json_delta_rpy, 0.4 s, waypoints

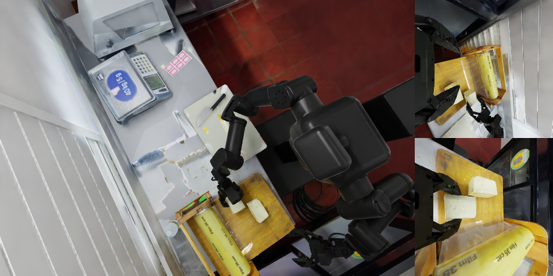R 357 77 80, -5 65 -76, 100 6 0, 66. L 259 333 253, 77 -23 -60, -26 -96 3, 95. Camera 431 -94 1454, -8 -14 -99, -89 46 0

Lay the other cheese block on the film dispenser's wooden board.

{"right": {"position": {"x": 1.2, "y": 13.6, "z": -12.4}, "rotation": {"roll": 0.1, "pitch": -0.2, "yaw": 1.2}, "grip": 0.86}}
